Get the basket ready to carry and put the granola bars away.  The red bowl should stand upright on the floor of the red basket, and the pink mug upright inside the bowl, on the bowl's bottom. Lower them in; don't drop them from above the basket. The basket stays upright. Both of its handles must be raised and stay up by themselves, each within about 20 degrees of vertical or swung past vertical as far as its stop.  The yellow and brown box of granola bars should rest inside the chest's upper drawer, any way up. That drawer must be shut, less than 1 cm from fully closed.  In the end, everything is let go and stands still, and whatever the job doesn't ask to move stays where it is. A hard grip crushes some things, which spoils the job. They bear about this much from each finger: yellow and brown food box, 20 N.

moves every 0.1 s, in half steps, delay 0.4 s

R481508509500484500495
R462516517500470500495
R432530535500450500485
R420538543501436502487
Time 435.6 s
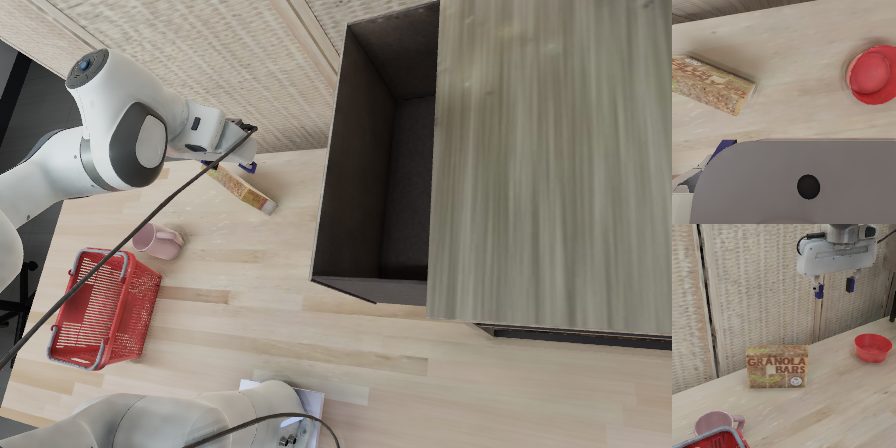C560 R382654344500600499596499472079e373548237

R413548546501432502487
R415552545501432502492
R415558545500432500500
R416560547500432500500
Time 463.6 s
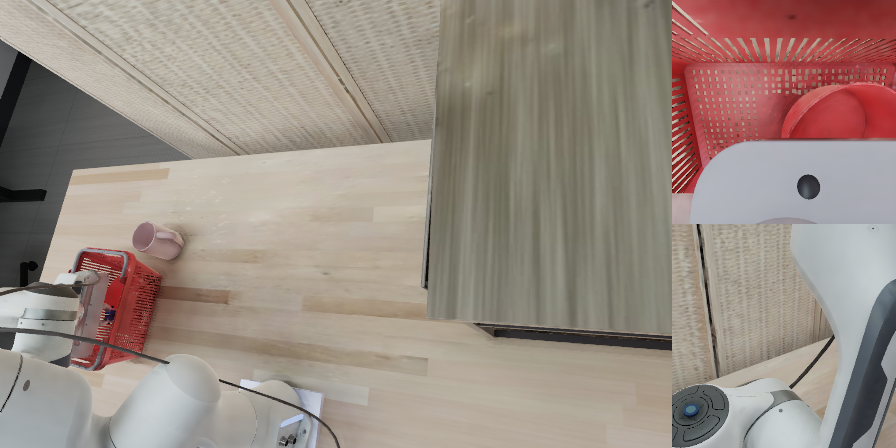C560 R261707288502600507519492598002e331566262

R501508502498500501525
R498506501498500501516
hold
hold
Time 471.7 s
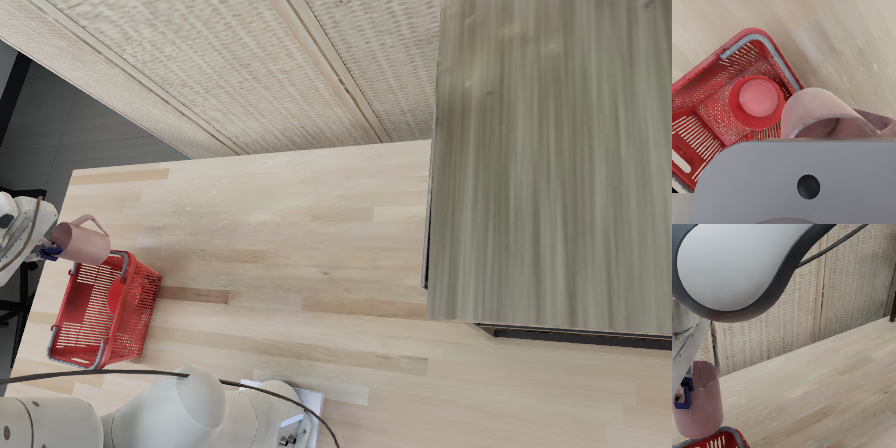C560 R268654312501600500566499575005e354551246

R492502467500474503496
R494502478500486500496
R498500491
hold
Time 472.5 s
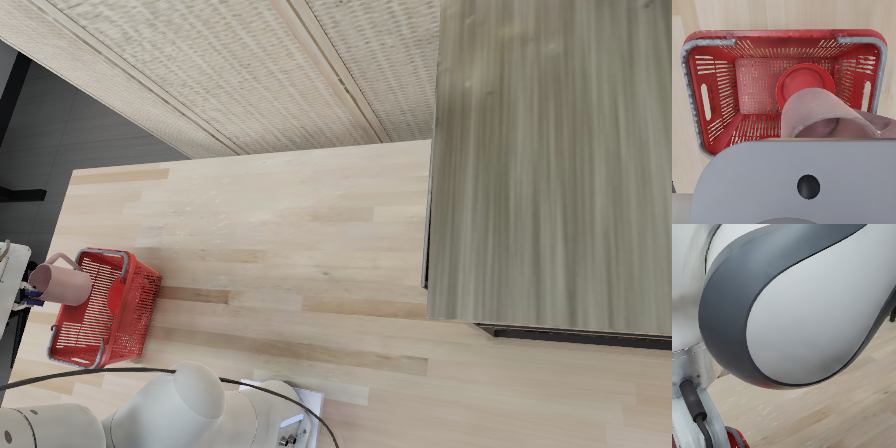C560 R261656291501600500520500598005e355550239

R501566502
R498598501
R498600501
R498592501
R500590503
R498576501
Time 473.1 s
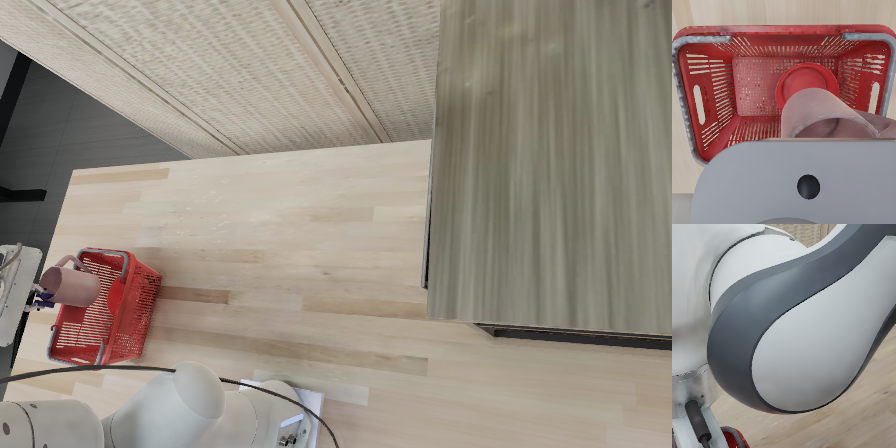C560 R261668290501600500520500598005e351552244

R498562501
R498546501
R498544501
R498540501
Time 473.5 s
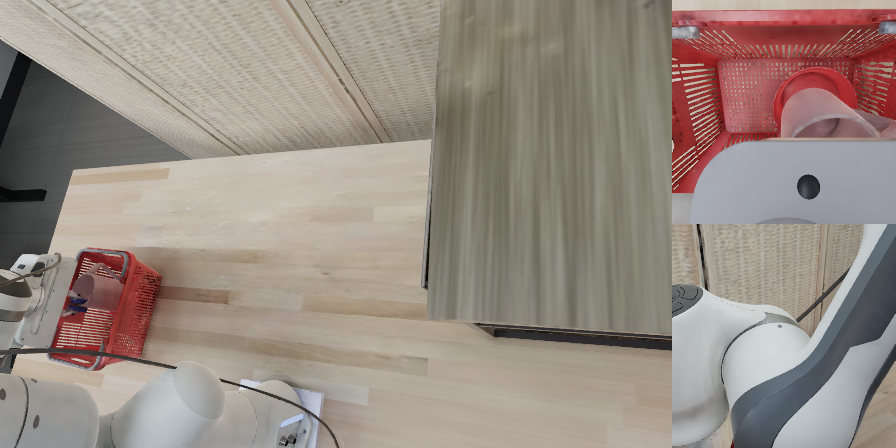C560 R261686290501600500520500598005e344556254

R498532501
R498514501
R498506501
R500504500498500501526
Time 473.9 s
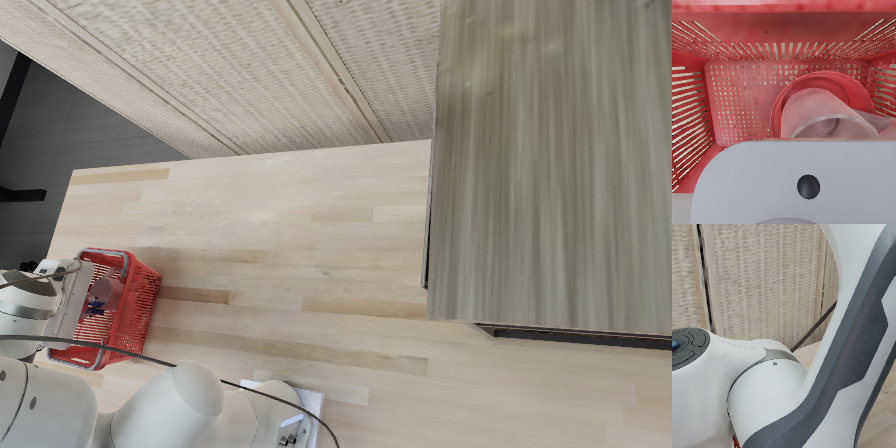C560 R261694290501600500520500598005e340560259

R500504500498500501526
R500504500500500503519
hold
hold
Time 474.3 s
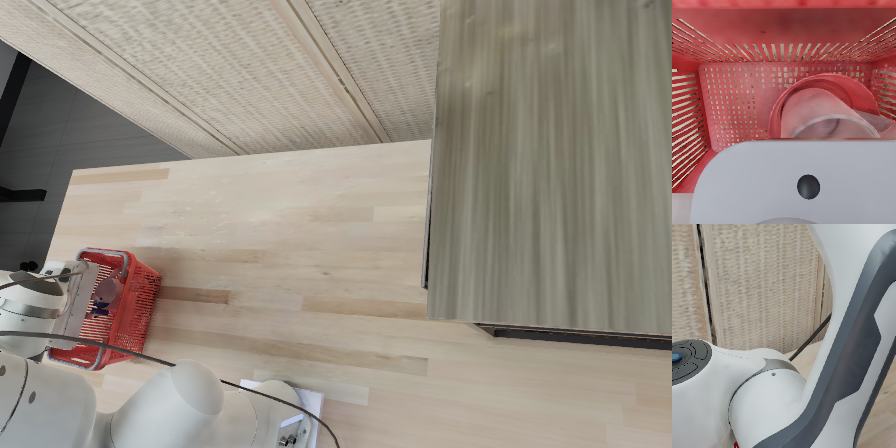C560 R261697291501600500520499598008e338561261

hold
hold
hold
hold
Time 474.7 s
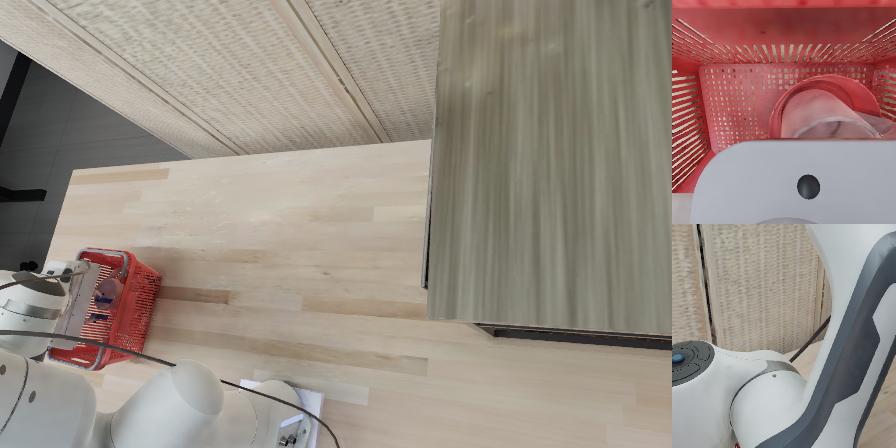C560 R261697290500600500520500598028e339561260

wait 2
R500470500
R500440500
R502398496506500498500
R502384487512500495500
R497408463513500494500
R491440441512502495500
R481484408513502497500
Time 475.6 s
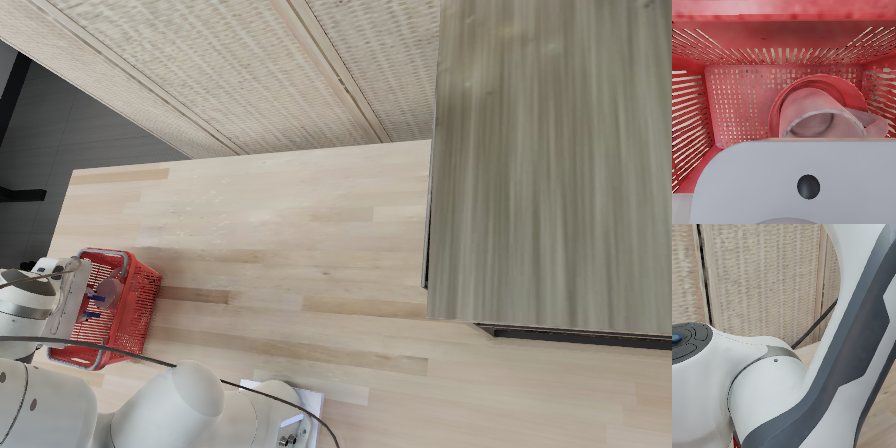C560 R261686291500600502520498598028e343557255

R479502391516500497500
R481510390513500497500
R481508408511502498500
R488504447509502498500
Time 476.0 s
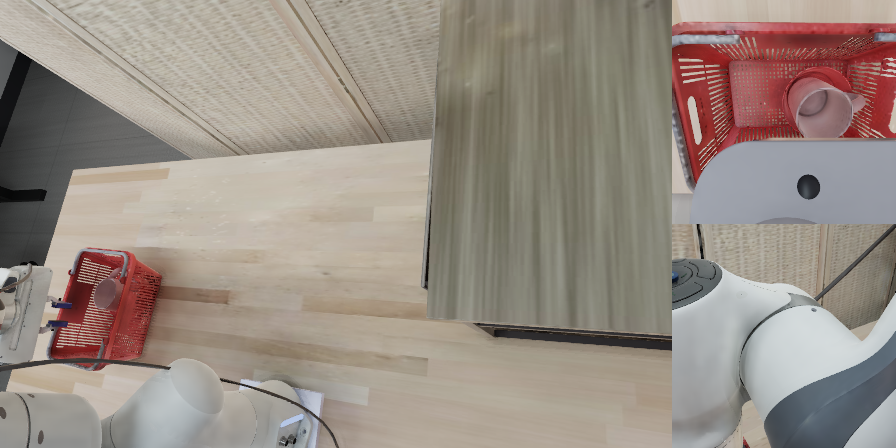C560 R258672280502599512520488597028e349552243

R490506461
R495502485
hold
hold
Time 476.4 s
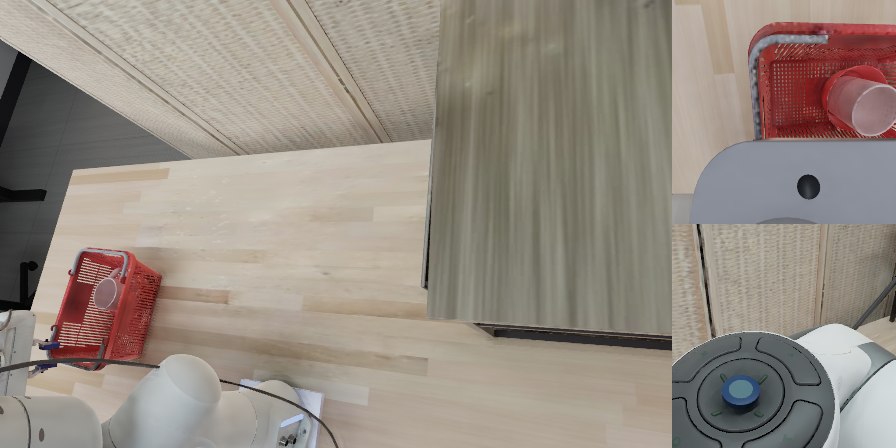C560 R255673262504598519519480596028e349551238

hold
R498520501
R498538501
R497544500
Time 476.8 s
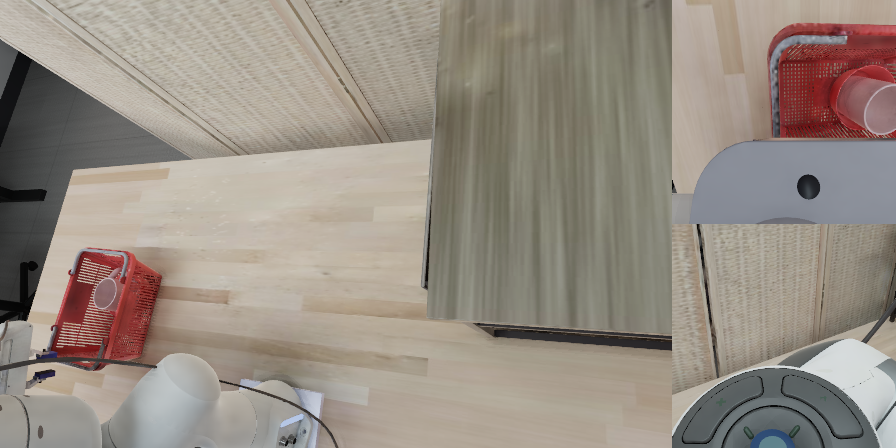C560 R254674258504598520519479596028e347552239

R497532503
R498516501
R499514498
R499510498500500500495
R497506500501500502495
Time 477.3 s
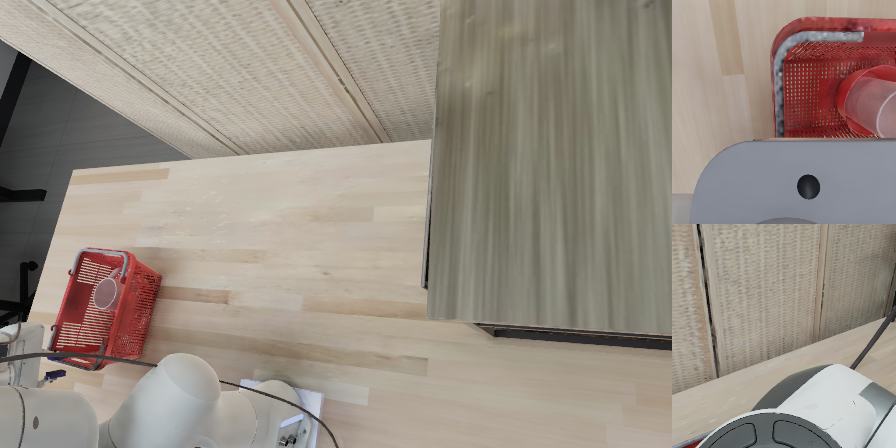C560 R254681258505598520519479596028e344553242

R497500500501500502490
R499500498500500500490
R502502499500500500490
R500500500500500500491
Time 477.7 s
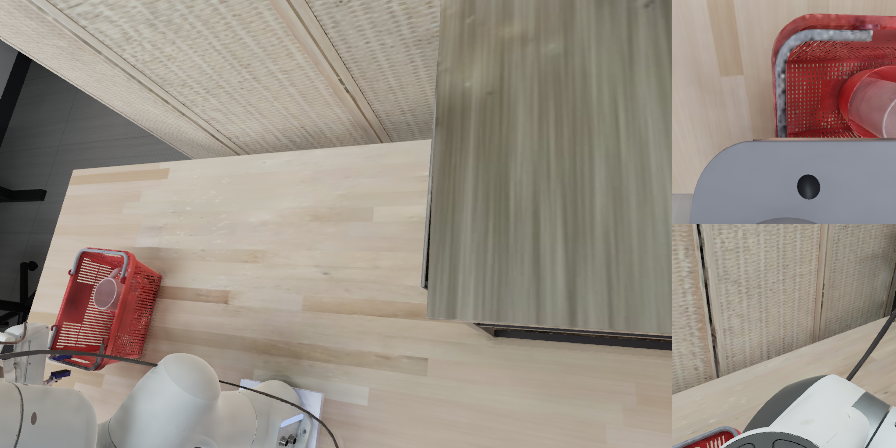C560 R254683258505598521519479596026e342554243

R500500500500500500492
R500500500500500500494
R500500500500500500495
R500500500500500500495
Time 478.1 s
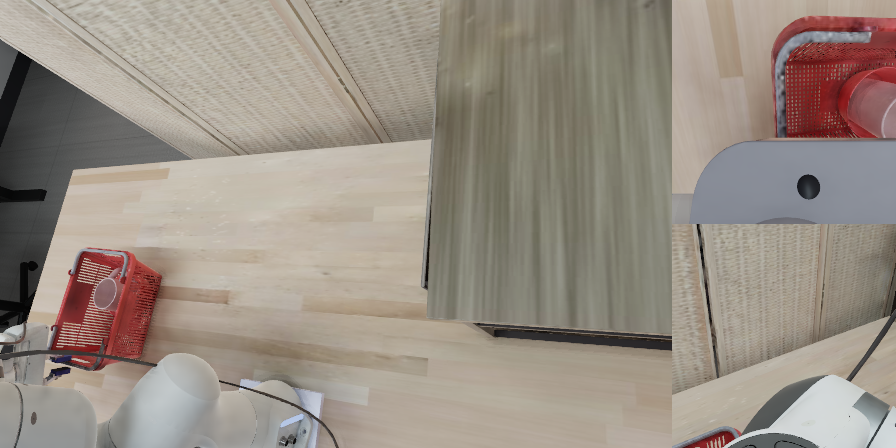C560 R254683258504598521519479596013e342554243

R500500500500500500495
R500500500500500500495
R500500500500500500505
hold
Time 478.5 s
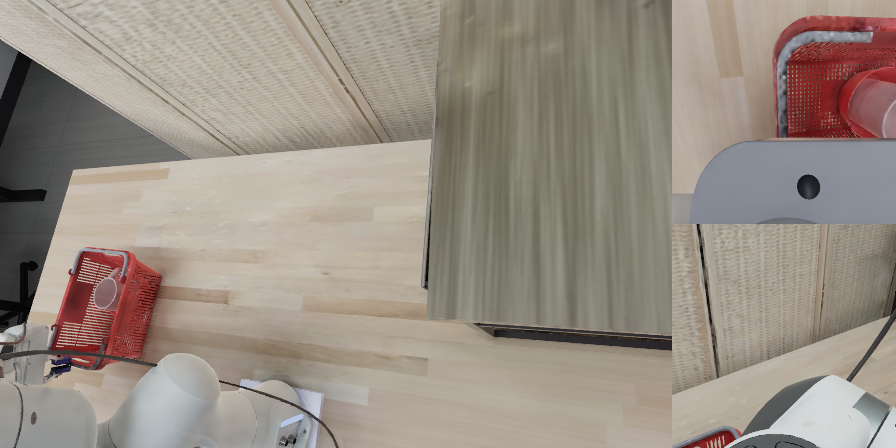C560 R254683258504598521519479596008e342554243

hold
hold
R500492500484500503500
R501482502468500506500
R502470506448500511500
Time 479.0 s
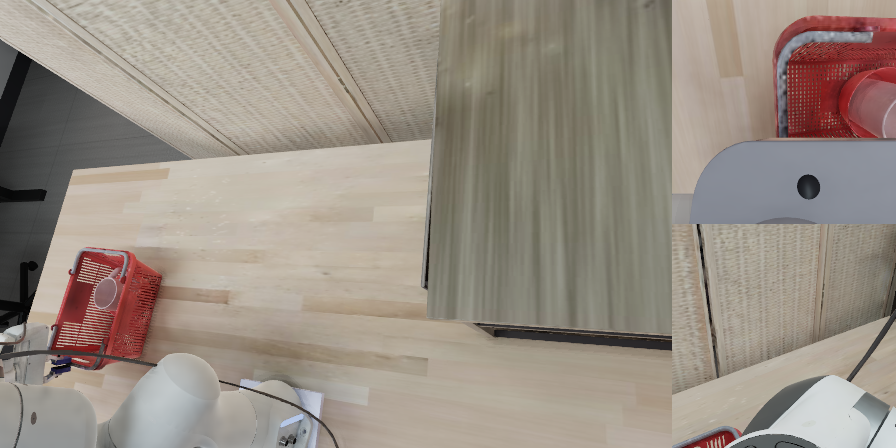C560 R254683258504598521519479596007e343554243

R507466508441498511500
R505464509432498514500
R505462512430498514500
R504466517432498514500
R501472520437500513500
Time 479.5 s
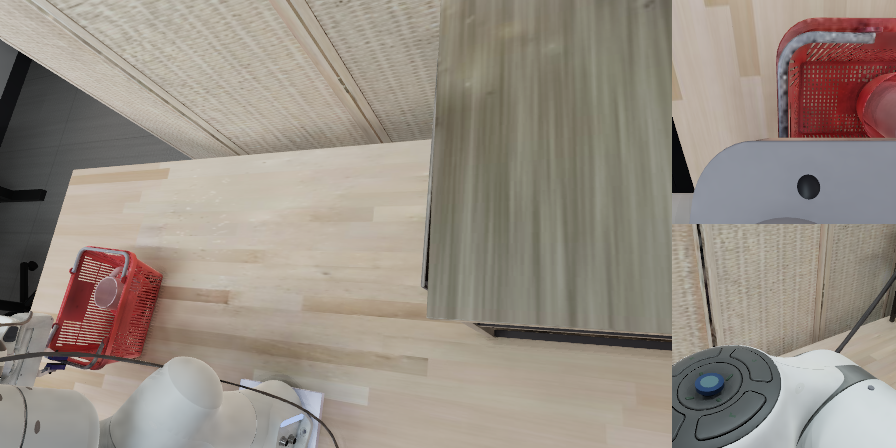C560 R254679259499600497520503598007e345553244

R498498504480500504530
R495520488520498496530
R495528473555498490519
R500518482556500488500
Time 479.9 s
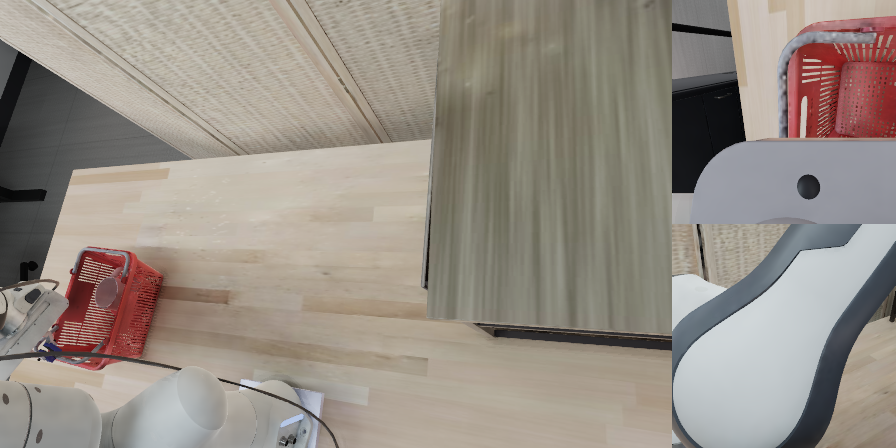C560 R256672263489584447517554582007e348553248

R507518518556502488500
R506522522555500487500
R504508523542500493500
R504492523526500496500
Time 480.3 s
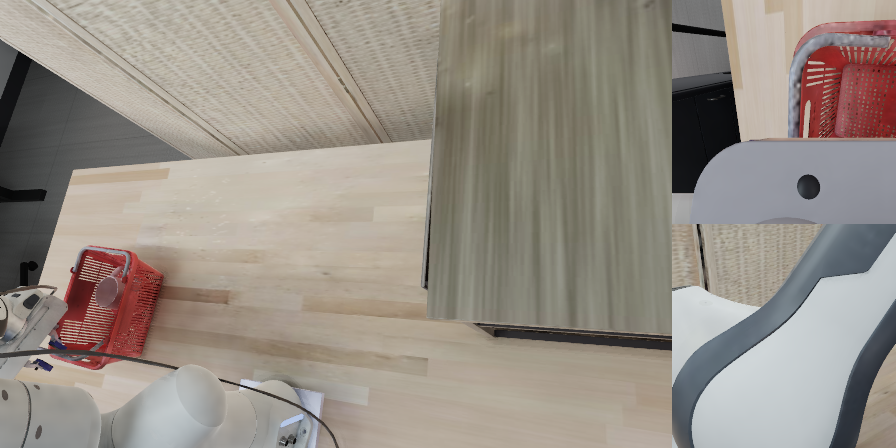C560 R254675261493593465518536592034e347553247

R508472533509500498500
R509464529
R507466526
R508474527
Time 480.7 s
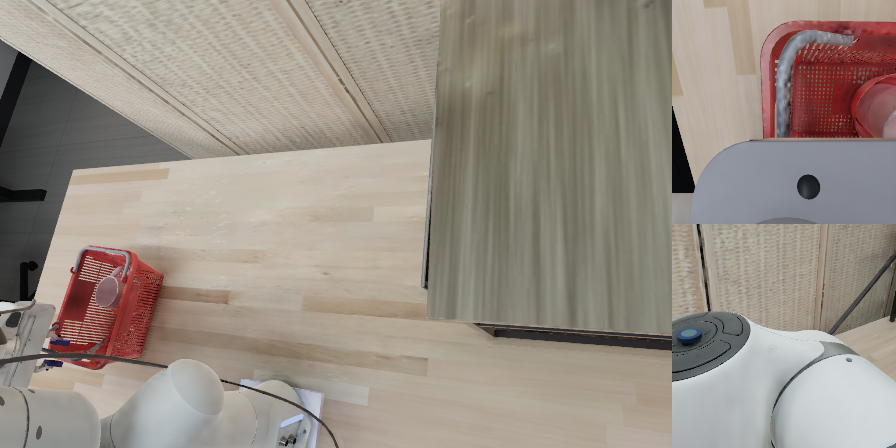C560 R255678265499600497520503598034e347552243

R509486532
R508490533
R508494533
R508498533
